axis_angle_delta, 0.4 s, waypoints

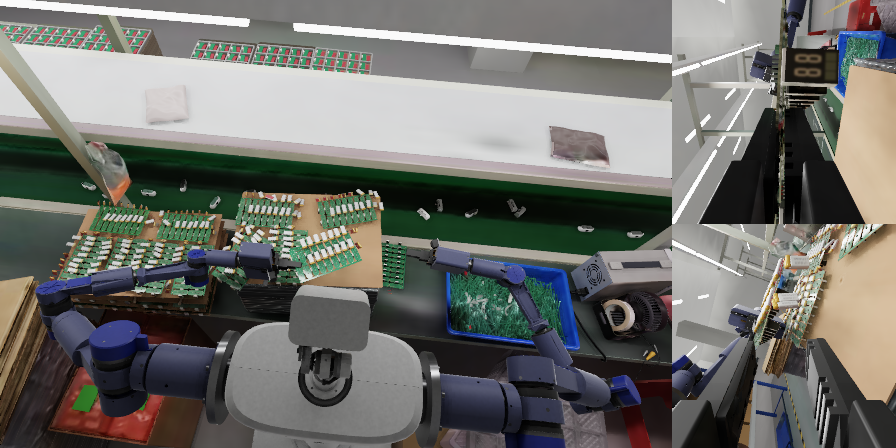R 407 -202 385, 16 98 -8, 33 -13 -94, 21. L 336 117 379, 1 -100 0, -1 0 -100, 2. Camera -119 -12 1367, 52 3 -85, 10 -99 3

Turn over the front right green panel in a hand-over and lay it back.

right position: -1.1 7.8 2.3; rotation: 0.16 0.70 0.69 25.6; gripper: 2.0
left position: 0.3 0.2 0.1; rotation: 0.07 -0.27 -0.96 0.8; gripper: 0.0
